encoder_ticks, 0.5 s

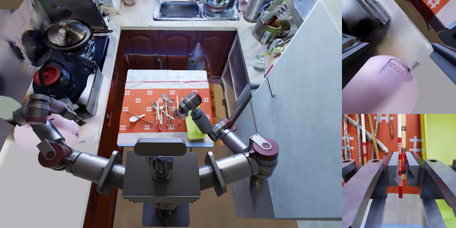R joints 157 -102 -109 -73 6 120 38, 410 -92 79, 35 1 -94, 6 -100 1, 9. L joints -9 29 -52 -124 -117 130 -44, 299 484 275, 27 2 -96, -66 -72 -20, 82. Camera -200 -30 1222, 49 0 -87, 1 -100 1
3831,884,805,1213,2114,3418,2483,9,1940,2376,1453,640,719,3532,1552,82

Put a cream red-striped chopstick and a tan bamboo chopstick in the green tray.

3779,950,795,1017,2134,3559,2441,0,1940,2376,1453,640,719,3532,1552,82
